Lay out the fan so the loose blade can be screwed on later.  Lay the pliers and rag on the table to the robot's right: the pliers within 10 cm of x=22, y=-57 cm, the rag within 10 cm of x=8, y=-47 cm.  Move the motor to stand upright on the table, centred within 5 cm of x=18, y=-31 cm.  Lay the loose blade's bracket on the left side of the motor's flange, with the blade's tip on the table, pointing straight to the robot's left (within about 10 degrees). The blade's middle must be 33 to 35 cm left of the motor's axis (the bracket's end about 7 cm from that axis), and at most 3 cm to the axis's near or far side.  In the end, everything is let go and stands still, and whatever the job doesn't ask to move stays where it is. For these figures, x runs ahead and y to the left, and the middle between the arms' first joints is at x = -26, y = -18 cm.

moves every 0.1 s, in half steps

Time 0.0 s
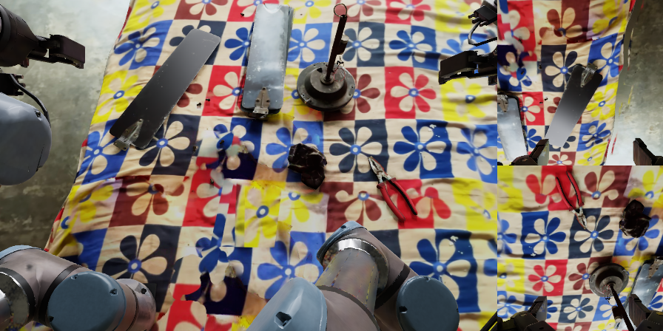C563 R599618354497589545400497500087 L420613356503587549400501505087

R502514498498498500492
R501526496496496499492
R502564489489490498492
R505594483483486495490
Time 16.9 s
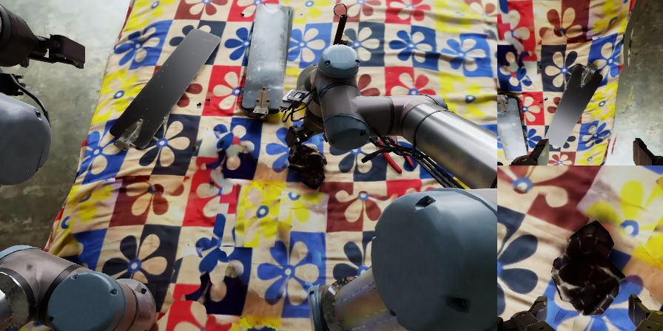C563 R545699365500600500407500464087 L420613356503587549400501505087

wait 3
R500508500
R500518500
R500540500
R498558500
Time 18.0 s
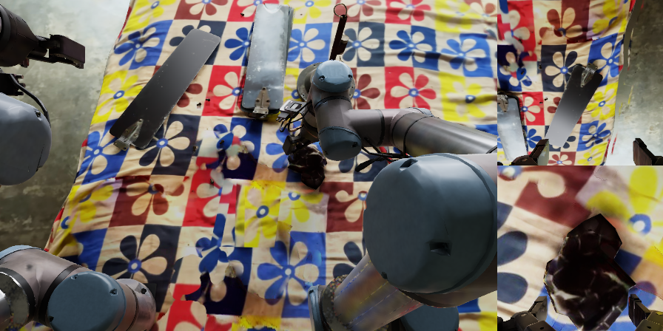C563 R545710365500600500407500464087 L420613356503587549400501505087

R500554500
R500538500
R500524500
R500514500
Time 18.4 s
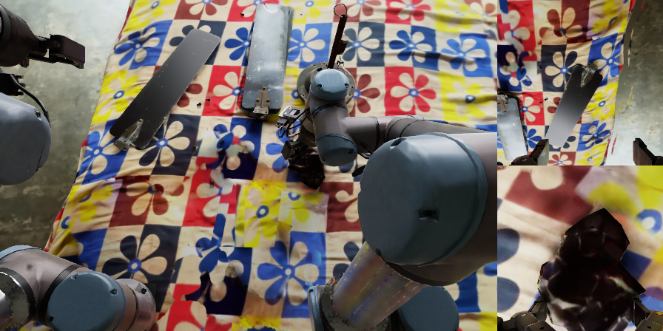C563 R545716365500600500407500464087 L420613356503587549400501505087

R500508500
hold
hold
hold
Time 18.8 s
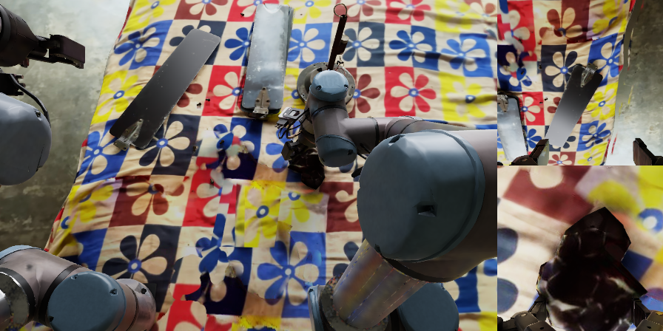C563 R545716365500600500407500464087 L420613356503587549400501505087

hold
hold
R500498500500500500460
R500498500500500500460
R500498500500500500460
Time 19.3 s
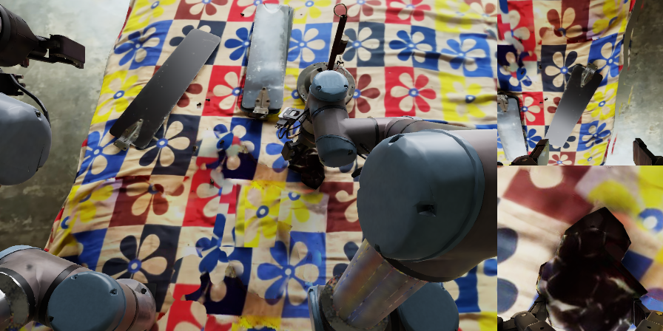C563 R545716365500600500407500463080 L420613356503587549400501505087

hold
R500496500500500500460
R500496500500500500460
R500490500500500500460
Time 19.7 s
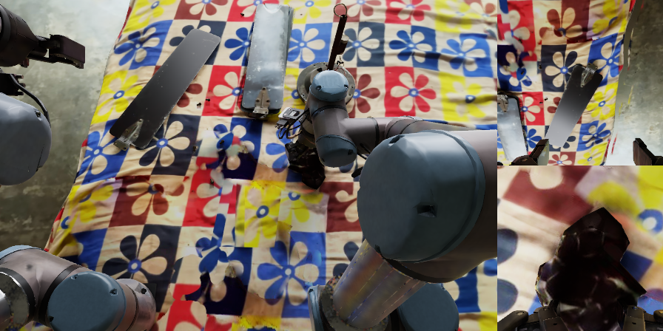C563 R545716365500600500407500463058 L420613356503587549400501505087

R500484502500500500460
R502466500500500500460
R504450499
R508438497
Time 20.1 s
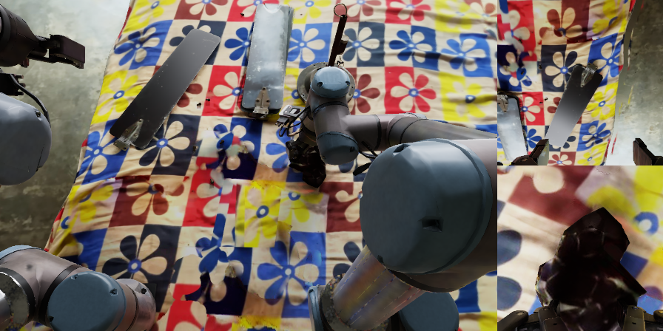C563 R545713365500600500407500463058 L420613356503587549400501505087

R510428496
R512434496
R512444496
R510462496
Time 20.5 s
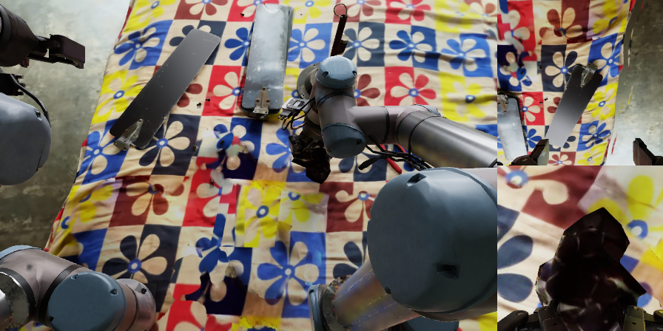C563 R546705364500600500407500463058 L420613356503587549400501505087

R506476499
R504488499
R502494502
hold
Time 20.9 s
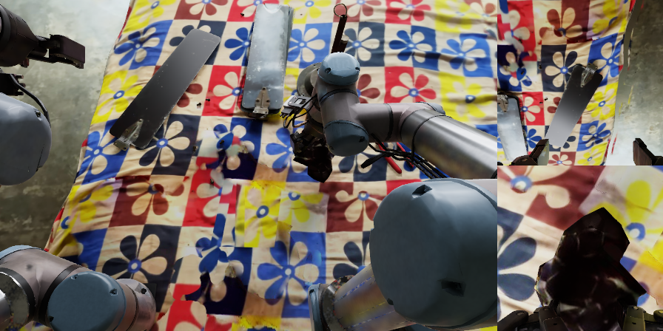C563 R547703364500600500407500463058 L420613356503587549400501505087

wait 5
R512496496500506500490
R521490493500512500490
R551484480500526500490
R576480468500540500490
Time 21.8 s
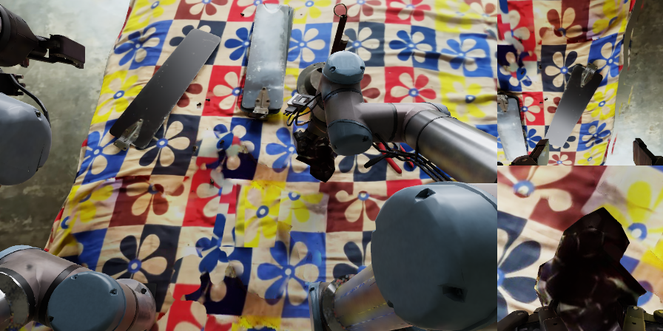C563 R550701363500600500405500468058 L420613356503587549400501505087

R614484453500560500490
R645490442500574500490
R662512436500584500490
R667534433500588500490
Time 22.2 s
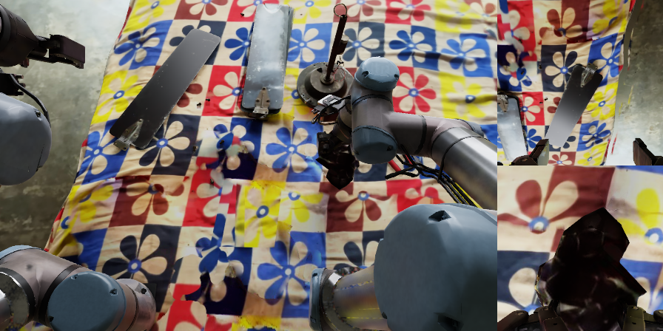C563 R566700357500600500400500496058 L420613356503587549400501505087

R650560437500578500490
R629580447500568500490
R593584461500550500490
R564584471498534500490
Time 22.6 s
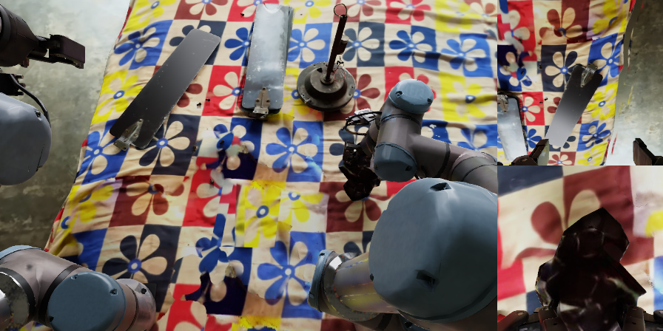C563 R582708351500600501403500525058 L420613356503587549400501505087

R538568482498520500490
R520550489498512500490
R509532492500506500490
R503520495
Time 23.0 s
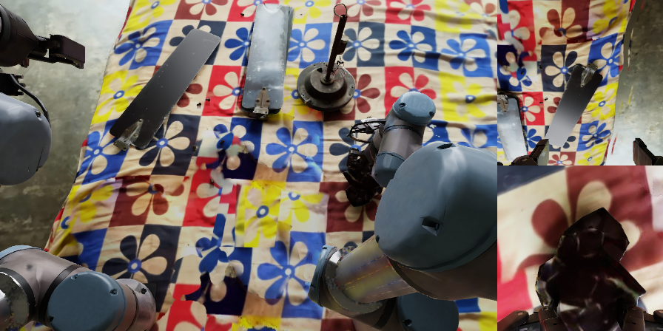C563 R586715350500600500405500531058 L420613356503587549400501505087

R501512496
R499506496
R499504496
R499504496
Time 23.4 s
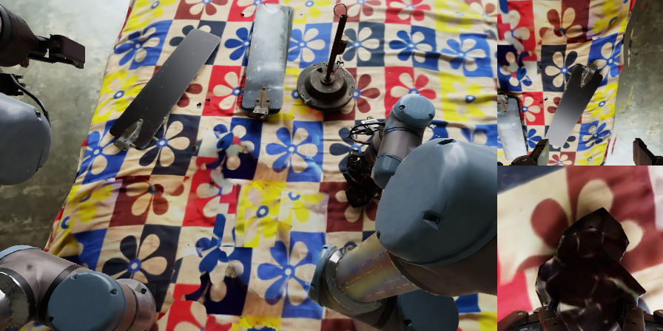C563 R586716349500600501405500532058 L420613356503587549400501505087

R500502498
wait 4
R500500500500500500514
R500498500500500500512
R500498500500500500512
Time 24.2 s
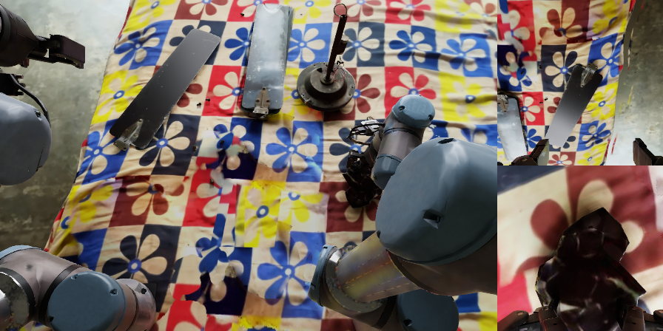C563 R586716349500600500405500532059 L420613356503587549400501505087

R500498500500500500512
R500484502500500500509
R498470502
R494436511506504497500
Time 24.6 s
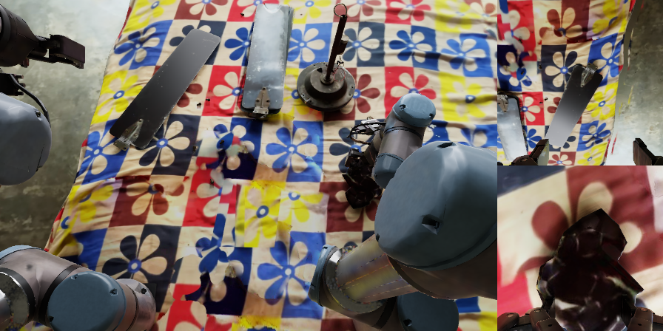C563 R586714349500600500405500532070 L420613356503587549400501505087

R489406520511506494500
R476370540520510487500
R465342558528514483500
R448326581535518478500
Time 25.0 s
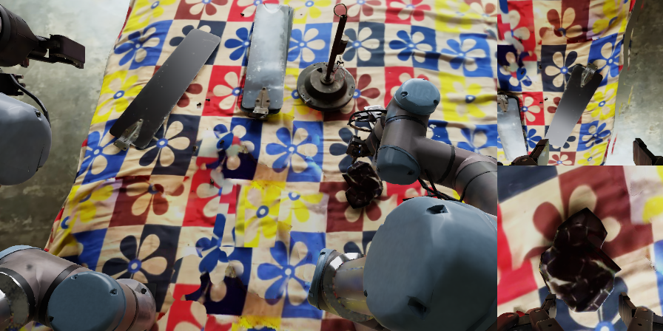C563 R583701354505600507407502536070 L420613356503587549400501505087

R437318601541520475500
R426318617544522473500
R419320628548524472500
R413324640548524470500
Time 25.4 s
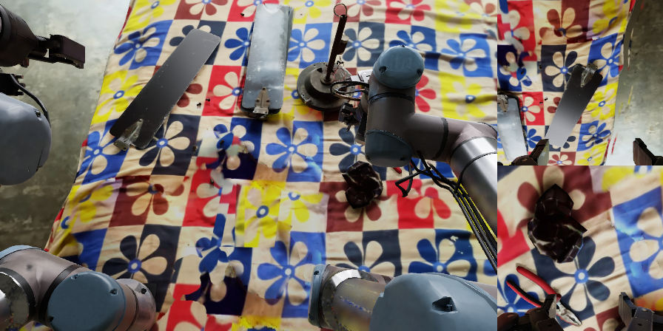C563 R576679367517596523411505544070 L420613356503587549400501505087

R410328646550524470500
R409334654550524472500
R408340659550524472500
R413350664548524472500
